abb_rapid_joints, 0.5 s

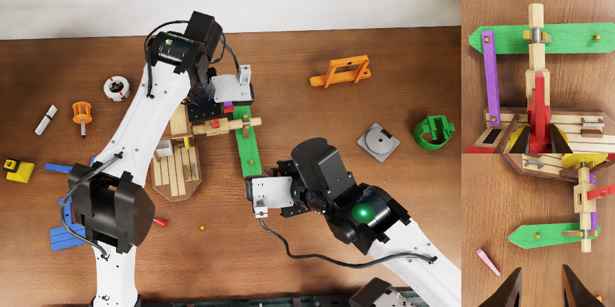R joints 34 64 50 -37 -5 -65, 251 -60 202, 47 42 -78, 84 6 54, 26. L joints -23 122 121 -77 10 61, 412 48 191, 12 -24 -96, -99 -10 -9, 12. Camera 19 32 914, 37 -2 -93, -4 -100 0
T_ROB_R: MoveAbsJ [34.3,64.0,50.3,-36.6,-4.5,-64.6], vmax, fine, tool0;
T_ROB_R: g_MoveTo 26.1;
T_ROB_L: MoveAbsJ [-23.2,122.4,121.5,-77.1,9.9,61.1], vmax, fine, tool0;
T_ROB_L: g_MoveTo 12.0;

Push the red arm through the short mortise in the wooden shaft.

T_ROB_R: g_MoveTo 26.8;
T_ROB_L: MoveAbsJ [-22.4,127.6,123.9,-77.7,11.5,61.3], vmax, fine, tool0;
T_ROB_L: g_MoveTo 9.8;
